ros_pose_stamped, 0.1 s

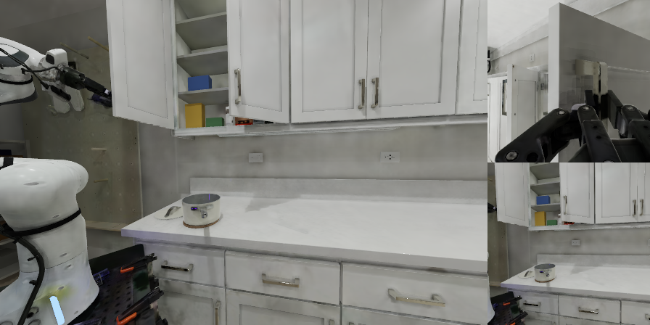R 125 326 626, 91 -17 -37, 18 98 0, 14. Camera 153 -599 350, 61 79 -5, 79 -61 -2
pose: {position: {x: 0.1250, y: 0.3260, z: 0.6265}, orientation: {x: 0.073, y: 0.824, z: -0.051, w: 0.560}}
gripper: {position: 0.0136}

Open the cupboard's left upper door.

pose: {position: {x: 0.1165, y: 0.3361, z: 0.6299}, orientation: {x: 0.073, y: 0.835, z: -0.049, w: 0.543}}
gripper: {position: 0.0000}
